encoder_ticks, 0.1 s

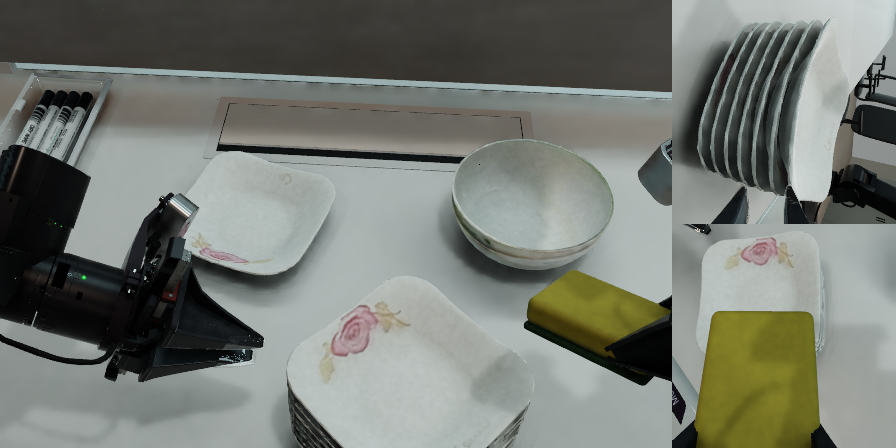R joints 5 71 78 -76 -33 -33, 241 -191 239, 23 57 -79, 72 -64 -26, 47. L joints -16 91 51 -16 56 -35, 292 71 119, 6 -89 -45, -1 -45 89, 18. Camera -25 -28 609, 67 5 -74, 8 -100 0
2108,2855,2935,1186,1672,1676,47,1863,3081,2627,1870,2691,1654,18

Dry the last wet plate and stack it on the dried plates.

2108,2855,2935,1186,1672,1676,2,1924,3116,2688,1745,2676,1734,18
